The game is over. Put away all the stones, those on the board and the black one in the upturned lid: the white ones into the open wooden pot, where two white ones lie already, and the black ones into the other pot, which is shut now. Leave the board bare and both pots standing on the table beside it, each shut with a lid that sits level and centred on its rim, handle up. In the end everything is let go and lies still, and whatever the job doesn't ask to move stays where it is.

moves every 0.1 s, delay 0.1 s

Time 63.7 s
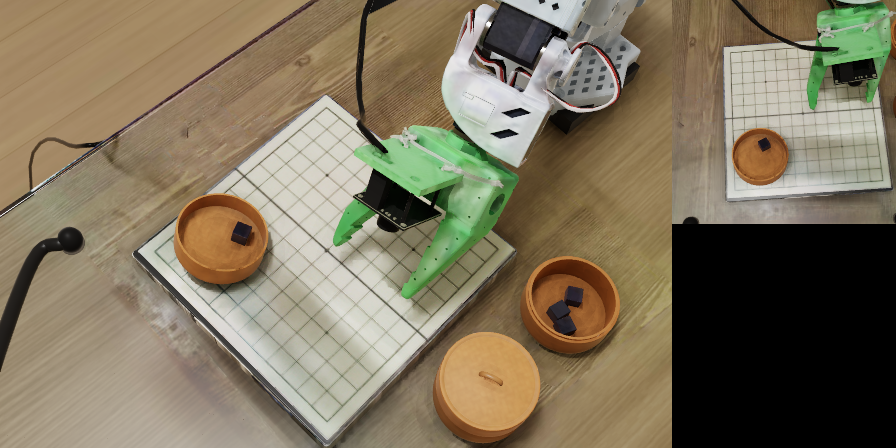C563 R508630303459565436571479433050

R474501508493507515507
R473500508493507516510
R474500507494506516507
R484502505498504509505
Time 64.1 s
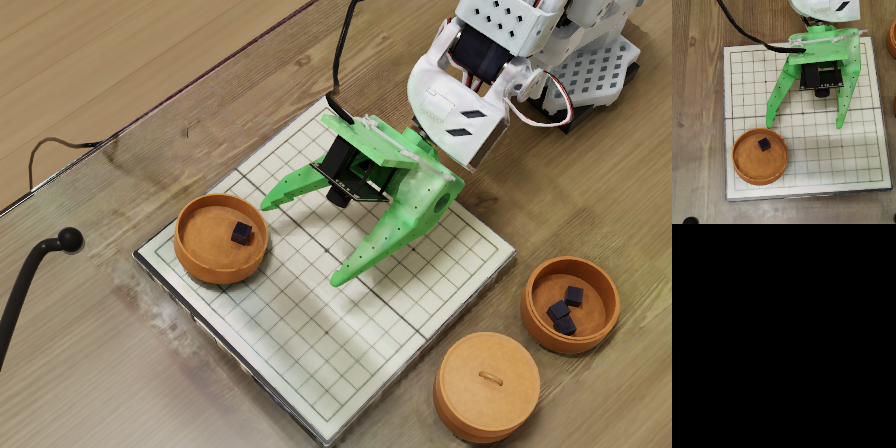C563 R497628304440544433569486429061

R486502505499504508507
R483498504497504512506
R483499504497504511500
R490500503499503506500
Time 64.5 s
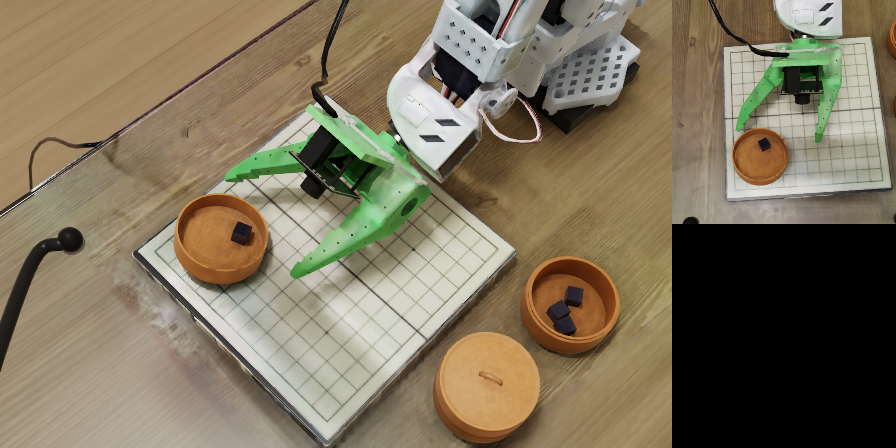C563 R491629306432533435567492426069

R491499502500502505506
R490498502499502507506
R490498503499503507505
R491499503499503506500
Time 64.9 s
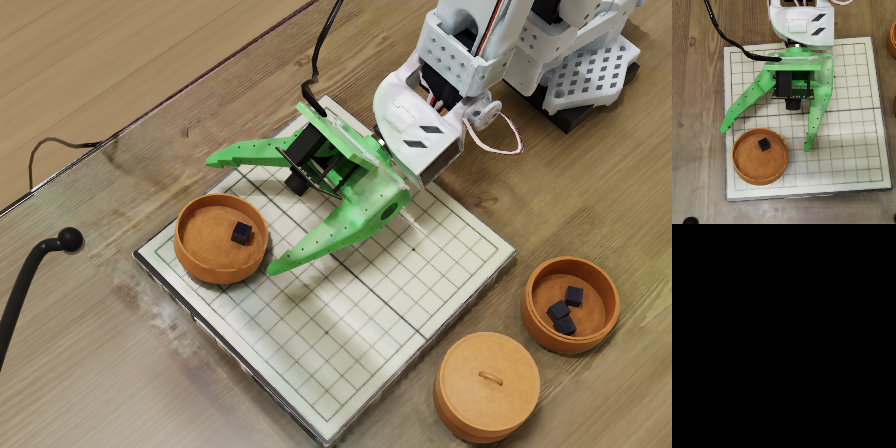C563 R488629307428527436565495424075

R490498502499502507500
R490499502499502507500
R493499502499502505500
R496499502
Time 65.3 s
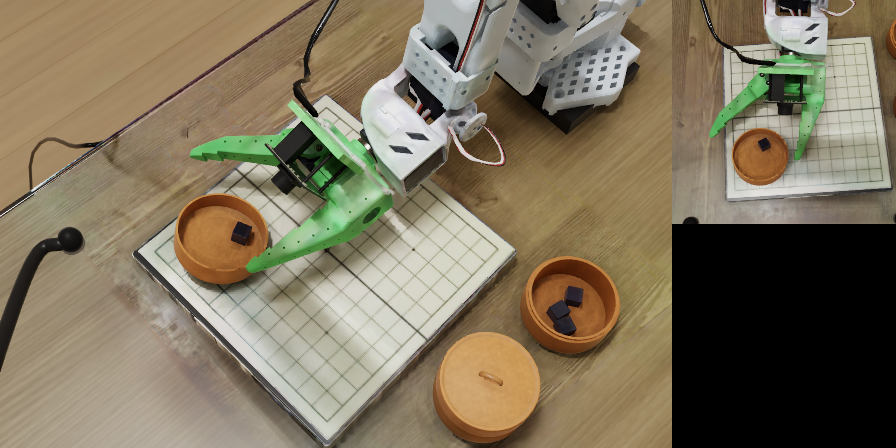C563 R485629307425520438563498423075

R497498501
R497498501
R498498501
R498499502
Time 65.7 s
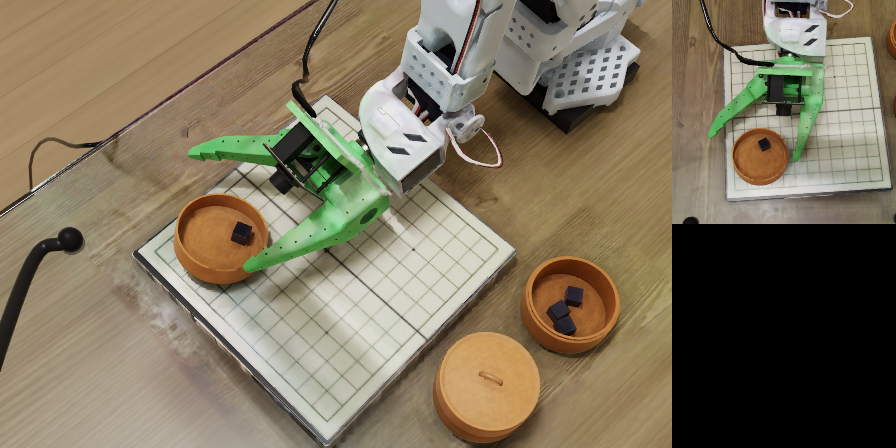C563 R485629307424519438563498422075

hold
hold
hold
hold
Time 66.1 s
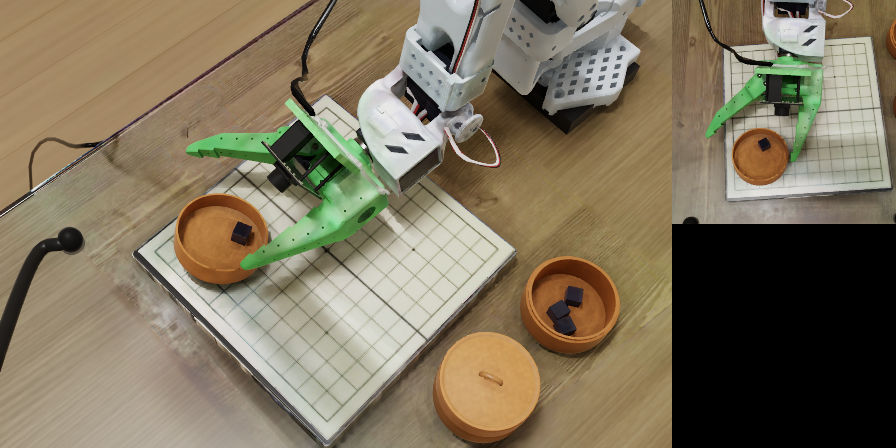C563 R484629308424519438563499422075

R500504500
R500508500
R500510500
R500509500
R499508500
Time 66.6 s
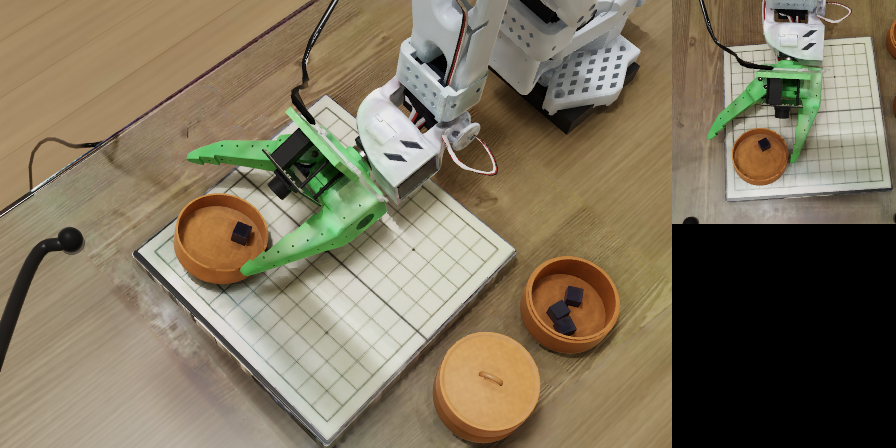C563 R484631308424518438563499422075

R500508500
R500506500
R500505501
R500502500501500499495
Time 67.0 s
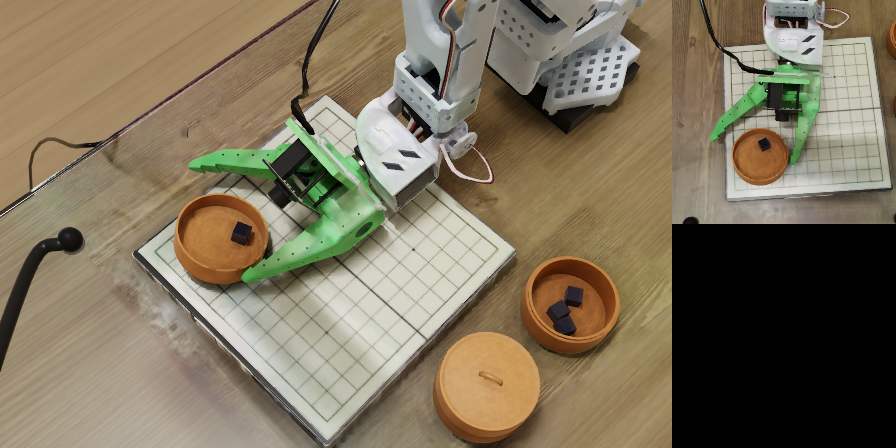C563 R484634307424519438563499422075

R501502500501500499495
R500500500500500500491
R500501500501500500491
R500500500500500500491
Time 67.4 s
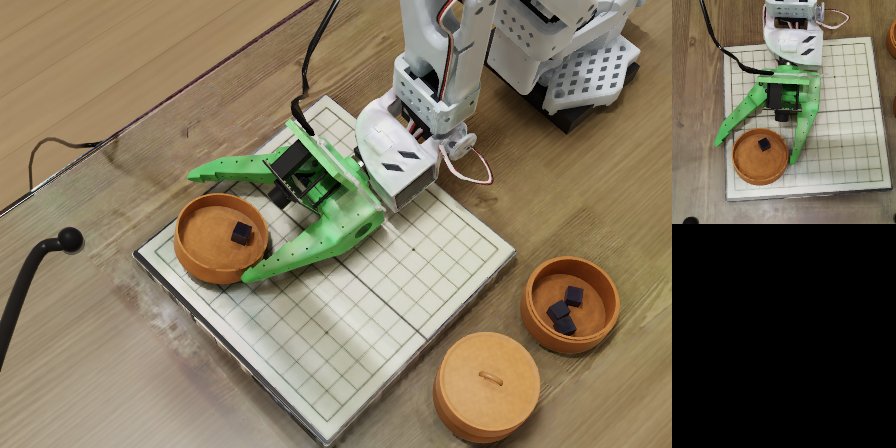C563 R484634308423519438563499422068

R500500500500500500491
R500500500500500500491
R500500500500500500491
R501501500500500499491
